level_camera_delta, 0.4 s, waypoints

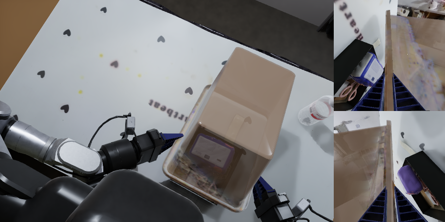R 250 946 41, -24 35 91, -20 89 -40, 16. L 37 946 151, 84 37 39, 21 -89 40, 16. Camera 1105, 0 97 24, 100 0 0

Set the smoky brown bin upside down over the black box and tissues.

R494500496503501499484 L496502499503501499484
